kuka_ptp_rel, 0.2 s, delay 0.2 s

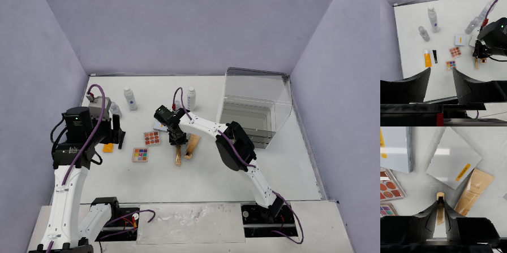R joints 51 133 110 -55 13 48, 316 50 16, 29 -1 -96, 0 -100 1, 15. L joints 1 50 58 -43 10 6, 263 286 241, 81 -14 -57, -17 -99 1, 60. Camera -156 15 940, 52 -2 -85, -2 -100 1

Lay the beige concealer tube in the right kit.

R: PTP_REL {A1 -0.02, A2 -0.10, A3 -0.11, A4 0.07, A5 -0.01, A6 -0.02}
R: GRIP(32.1)
L: GRIP(60.2)
